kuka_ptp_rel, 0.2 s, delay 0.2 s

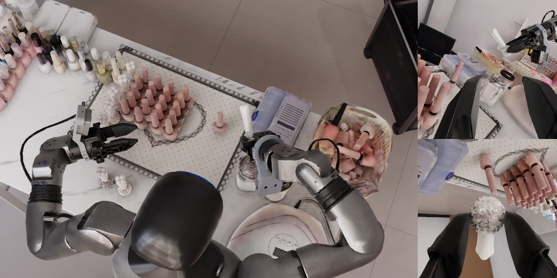R joints -97 -69 67 -19 -44 -46 36, 286 -24 180, 40 48 -78, -59 78 18, 31. L joints 11 41 37 -9 -62 34 -75, 206 204 171, 54 -83 15, -78 -43 47, 38. Camera -163 -116 1320, 34 14 -93, 38 -93 0

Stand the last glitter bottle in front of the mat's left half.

R: PTP_REL {A1 -1.30, A2 3.53, A3 -2.89, A4 -2.60, A5 -3.17, A6 -4.45, A7 -3.46}
R: GRIP(0.0)
L: PTP_REL {A1 -5.33, A2 -1.12, A3 -5.76, A4 0.11, A5 -1.47, A6 1.73, A7 0.65}
L: GRIP(37.3)
